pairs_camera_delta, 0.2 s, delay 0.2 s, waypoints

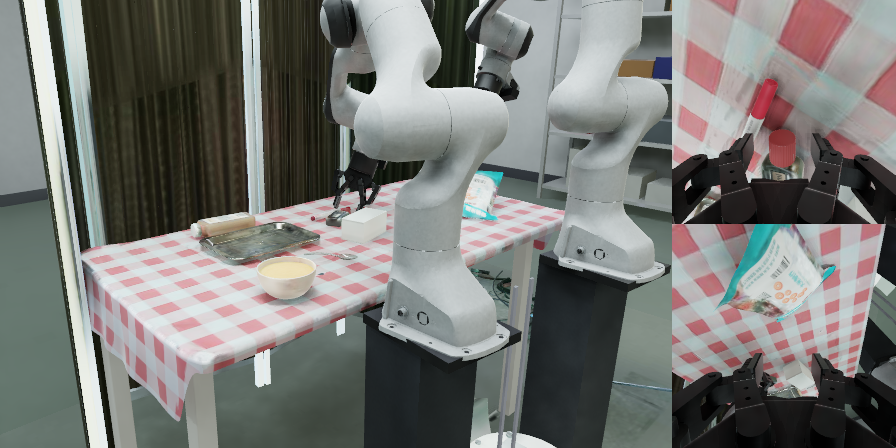R 385 -274 1642, -39 91 -15, 44 4 -90, 46. L 32 -46 1599, -34 93 16, 89 37 -25, 54. Camera 468, 0 -95 -30

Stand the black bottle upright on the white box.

R: position x=+0 y=+0 z=+1 rotation rx=-0.1 ry=+0.4 rz=+0.3 grip=-1 | L: position x=+0 y=-2 z=-4 rotation rx=-0.1 ry=+0.8 rz=-0.1 grip=+1
